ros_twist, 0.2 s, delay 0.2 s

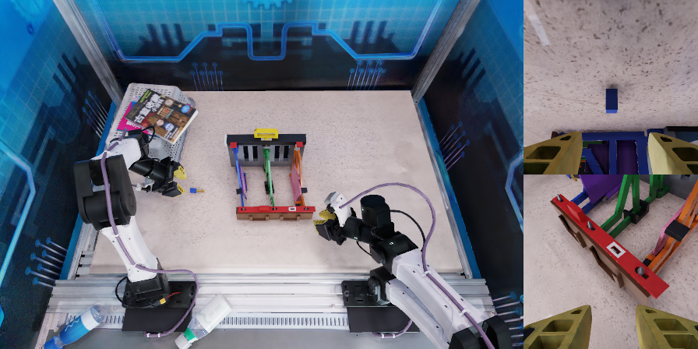R 188 -147 105, 46 71 -53, 77 -61 -16, 27. L 331 275 57, 3 -55 -83, 100 4 1, 42. Camera -151 12 970, 49 1 -87, 0 -100 -1

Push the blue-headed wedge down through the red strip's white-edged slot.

right_twist: {linear: {x: 0.036, y: -0.041, z: -0.009}, angular: {x: -0.19, y: 0.70, z: -1.05}}
right_gripper: {position: 0.050}
left_twist: {linear: {x: -0.013, y: -0.034, z: -0.065}, angular: {x: -0.02, y: 0.04, z: -0.03}}
left_gripper: {position: 0.042}
